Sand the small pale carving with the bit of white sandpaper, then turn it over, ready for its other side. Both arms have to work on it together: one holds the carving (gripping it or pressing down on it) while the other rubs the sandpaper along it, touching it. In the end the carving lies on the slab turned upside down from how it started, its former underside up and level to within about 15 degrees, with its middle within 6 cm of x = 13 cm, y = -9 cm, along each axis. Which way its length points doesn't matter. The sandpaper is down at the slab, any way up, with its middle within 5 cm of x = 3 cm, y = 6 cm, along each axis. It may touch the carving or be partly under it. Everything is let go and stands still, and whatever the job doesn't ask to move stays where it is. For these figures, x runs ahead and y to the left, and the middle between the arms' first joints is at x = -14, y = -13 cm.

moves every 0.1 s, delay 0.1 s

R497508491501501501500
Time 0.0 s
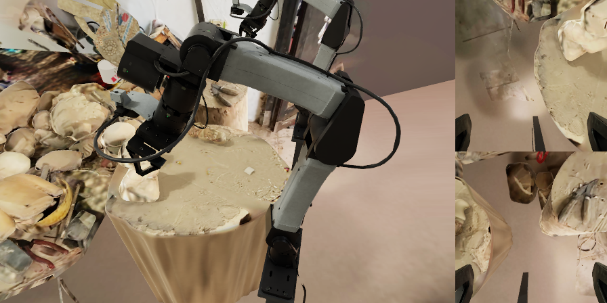C538 R517588537454588515531500595098 L463592366457589515531499595098

R493516481501502502500
R490522472502504504500
R488519470503506507500
R486515475504508509500
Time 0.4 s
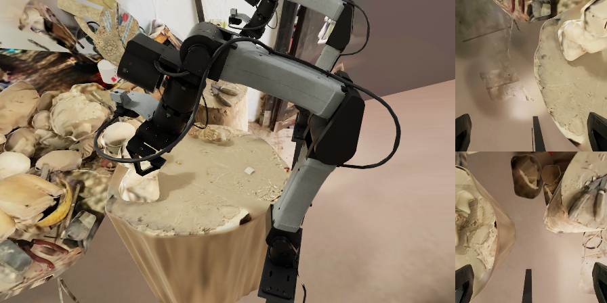C538 R515595529456589513529501596098 L463592366457589515531499595098

R484514477504510509500
R482515477504511509500
R482515477504511509500
R483515477503511509500
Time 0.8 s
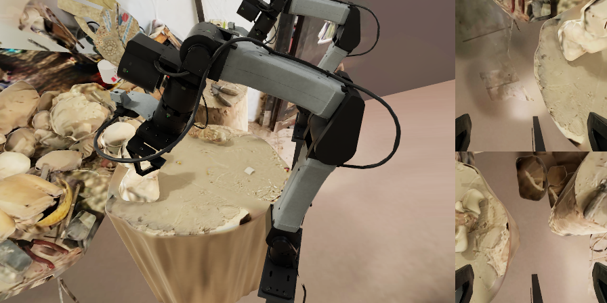C538 R512604518454587516531499595098 L463592366457589515531499595098

R483514477503512510500
R484513478503511510500
R483515476503511510500
R482517476503511510500
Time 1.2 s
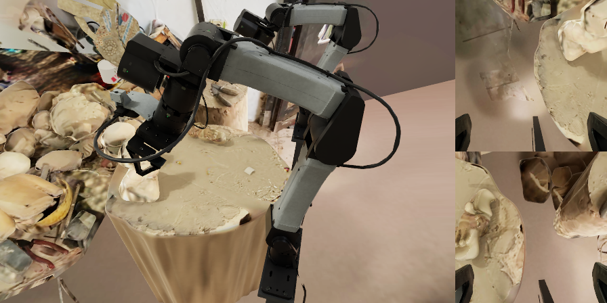C538 R509611507451585519535499594098 L463592366457589515531499595098

R482519476503511509500
R482520476503511509500
R482519475503511509500
R482518475503510509500
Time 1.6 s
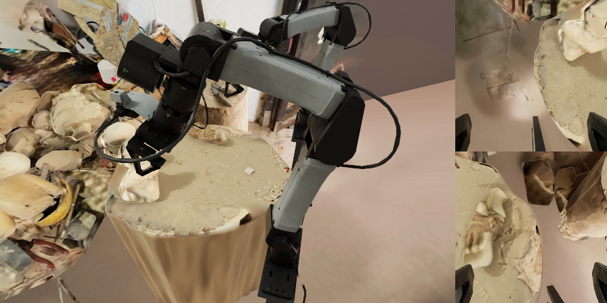C538 R505619497449583524539498592098 L463592366457589515531499595098

R483519475503510509500
R483520475503511510500
R484520475503510510500
R484522476503510510500
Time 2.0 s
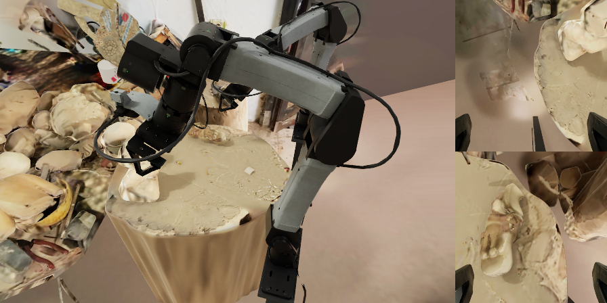C538 R500627486447580528544498590098 L463592366457589515531499595098

R486521478503510510500
R487519481503510510500
R489514486503508509500
R491510491503508509500
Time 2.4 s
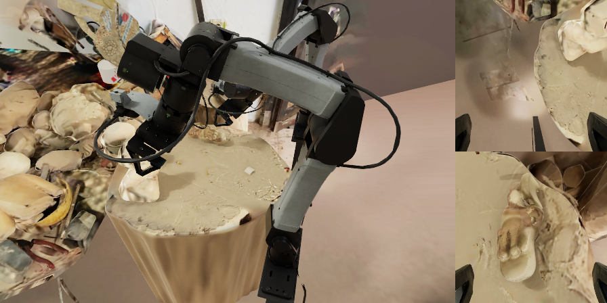C538 R497637478446577533549498587098 L463592366457589515531499595098

R492507495503507509500
R493506496504506508500
R494506497504505507500
R495505498504505506500
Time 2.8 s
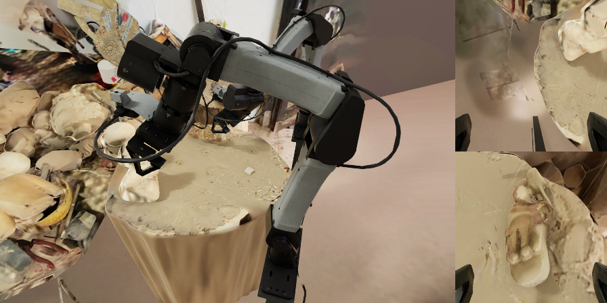C538 R496641475444574536554500584098 L463592366457589515531499595098

R496504499504504506500
R497504499504504505500
R497504499504504505500
R497503500504503504500
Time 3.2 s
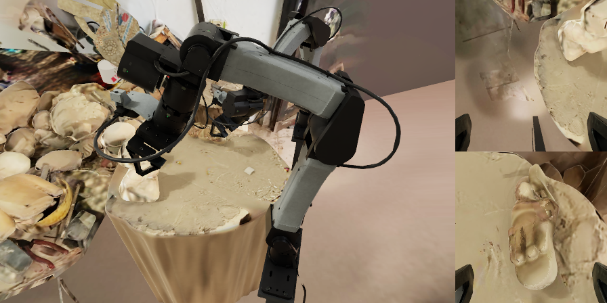C538 R495644473443573538556501583098 L463592366457589515531499595098

R497500500504502504500
R498497501504502504500
R498496502504501504500
R499497502504501503500
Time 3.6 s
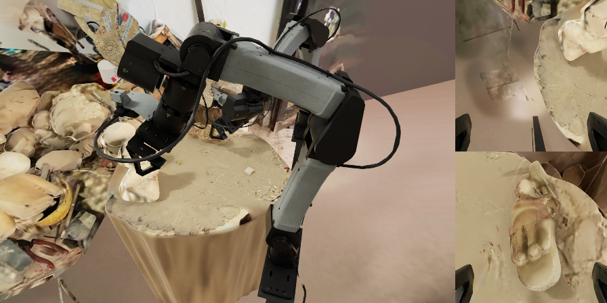C538 R495645473443572539557501582098 L463592366457589515531499595098

R499497502504501502500
R500498502504501502500
R500498502
R500498502
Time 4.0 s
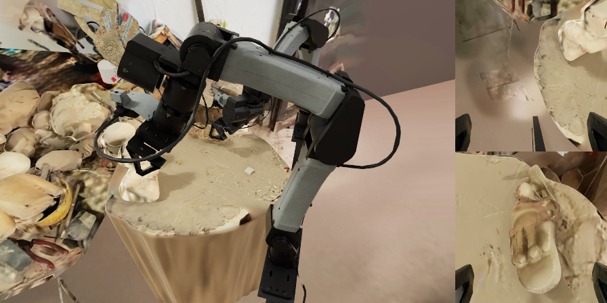C538 R494645473441570541558500581098 L463592366457589515531499595098

R500498501
hold
hold
hold
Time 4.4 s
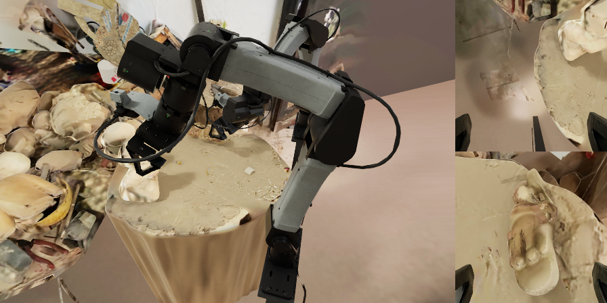C538 R494644473441569543558499581098 L463592366457589515531499595098

hold
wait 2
R497509505501500502500 L504505506501505500500
R494518509503500504500 L509510512501510500500
R492528512504500505500 L516518521502517501492
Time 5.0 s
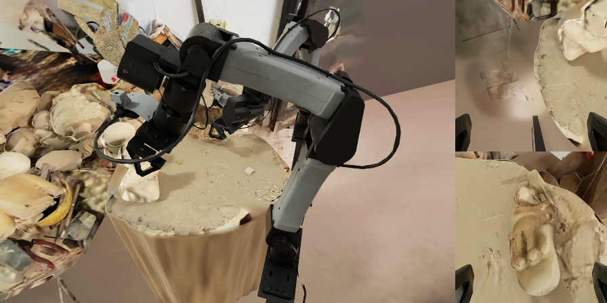C538 R494645473440568543558500581098 L463593366458589515532499595098

R491534514506500506500 L521518529503523503492
R490523511504500506500 L515510524504519504500
R489516509501500506500 L513508525504520505500
R489512507500500505500 L513511528504521505500
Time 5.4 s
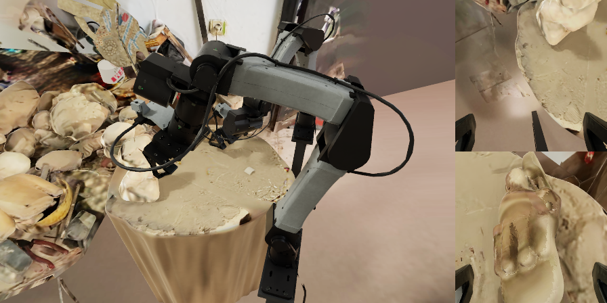C538 R493654476438564546558497582098 L470600373463590524548497588091

R491510507500501503500 L513512525504518503500
R495511507 L517512528504520503492
R497508507 L517512530505521504492
R498506507 L516512526504518504500
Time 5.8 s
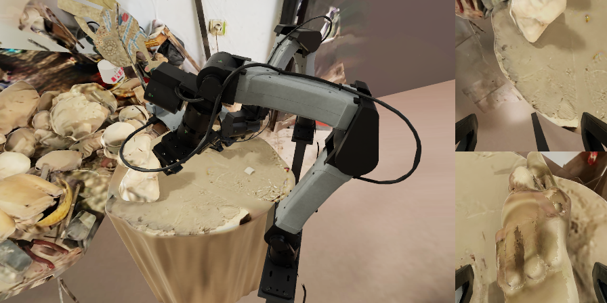C538 R491657476437563545558499582098 L474606380467589532563495578086

R499505508 L517513529505520504495
R500505508 L517513530505520504495
R501504509 L515512527505518503500
R501505509501500500460 L517512529505520503500
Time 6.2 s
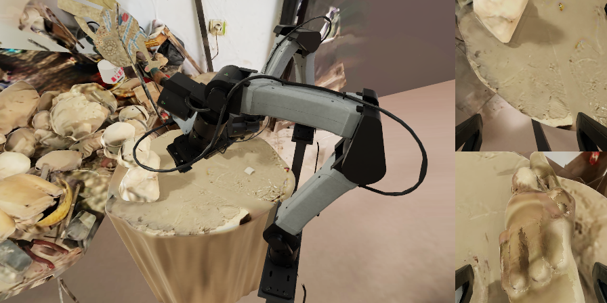C538 R490657475436562545558501582098 L480612388474588539576494564079

R501505509501500499460 L518513530506521504500
R501503507501500500460 L517512527505518503500
R499499502500500500460 L519513529506519503492
R499499500500500501460 L518513531506520503492
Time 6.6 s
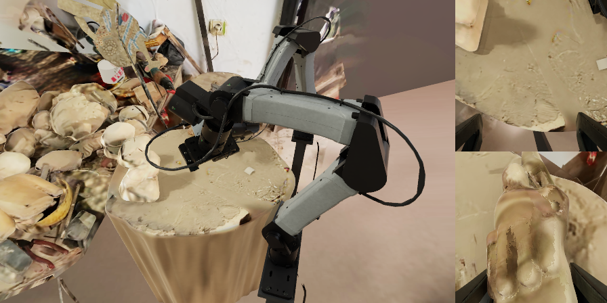C538 R491658478437562546558499582058 L486618395482587546587492548078

R499499500499500501460 L516511527506518503500
R500493499499498501460 L518512529506519503495
R502487499499496500490 L518513531507521503495
R503486499499495500490 L515512526506518502500
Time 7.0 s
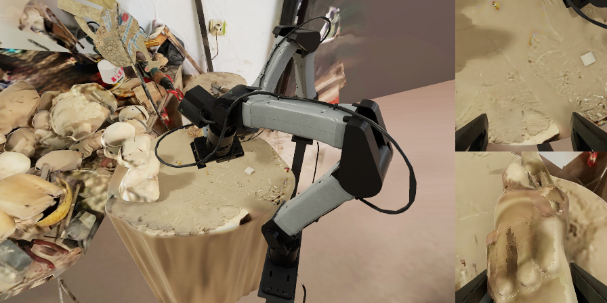C538 R491658478436562546557498582058 L492624403490586550595492531069

R504482496498489501490 L517514528506520502500
R505479493498484501490 L518516530506521502500
R502481492497485502490 L515513525505518501500
R501481488496482503490 L517515526506520501492
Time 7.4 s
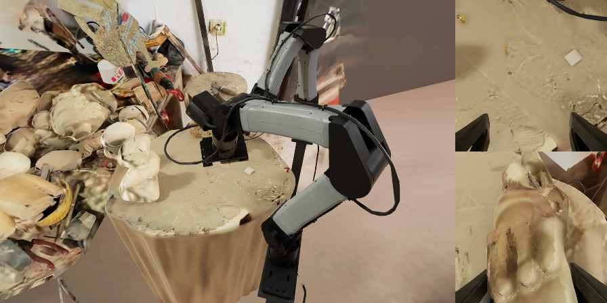C538 R494656479434563541549495587058 L498630411500585553599492512068

R502482485496479503490 L517515528507522501492
R508484484496476502490 L521521530507526501492
R508483482495474503490 L524522532507528500495
R507485479494473504490 L521521530508529501493
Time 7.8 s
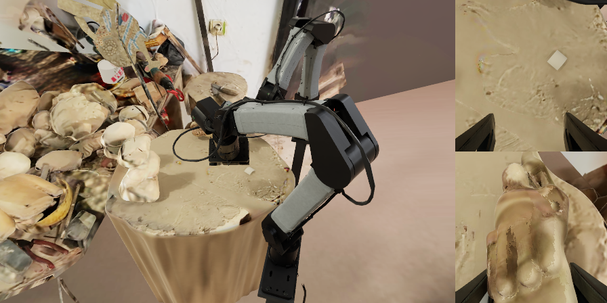C538 R498654479428564528532494595058 L503637418512583554599492491058

R508488478494472504490 L520519528508529501500
R507490477494472504490 L518519524508529501494
R505491477494472504490 L517517521508529500500
R500488477493478505490 L512509515508522500500
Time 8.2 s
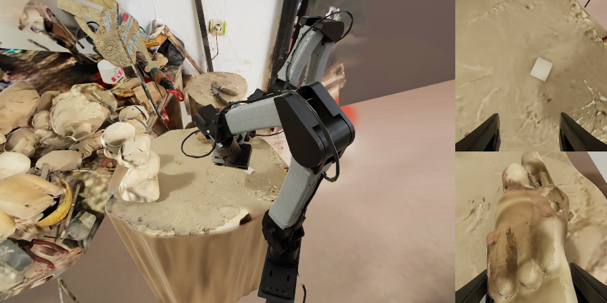C538 R504655479425565510508494599058 L508646425526582551593492464050

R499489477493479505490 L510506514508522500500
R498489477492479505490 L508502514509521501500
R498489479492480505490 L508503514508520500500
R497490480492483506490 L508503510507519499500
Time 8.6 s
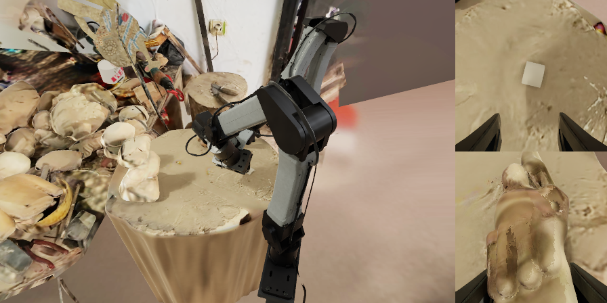C538 R507657477425567497491495599058 L510651428536581547584494447049

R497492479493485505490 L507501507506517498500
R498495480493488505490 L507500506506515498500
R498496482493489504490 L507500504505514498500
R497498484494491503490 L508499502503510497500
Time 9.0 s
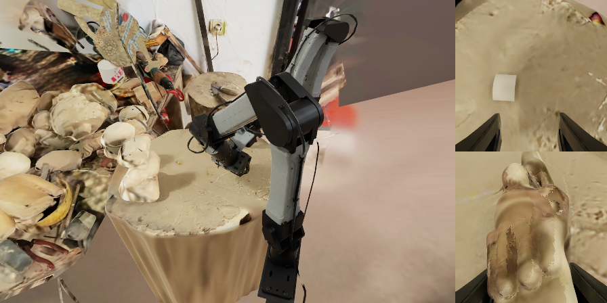C538 R507657476425565489483496598058 L511653431540580545577498436049

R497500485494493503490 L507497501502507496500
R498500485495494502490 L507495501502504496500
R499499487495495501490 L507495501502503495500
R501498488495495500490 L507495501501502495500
